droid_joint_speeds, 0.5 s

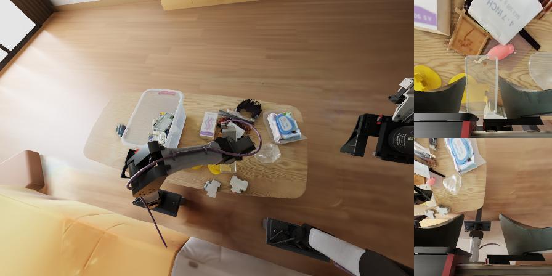R joints -11 86 110 -88 -5 -10, 272 -350 315, 46 1 -89, 1 -100 -1, 87. L joints -53 112 76 -40 -28 -62, 279 22 44, 51 10 -85, 21 -98 1, 76. Camera 54 -2 728, 38 19 -90, 23 -97 -11

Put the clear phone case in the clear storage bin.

[0.00, 0.00, 0.00, 0.00, 0.00, 0.00, 0.00, 0.06, -0.16, 0.16, -0.26, 0.00, 0.11, 0.60]
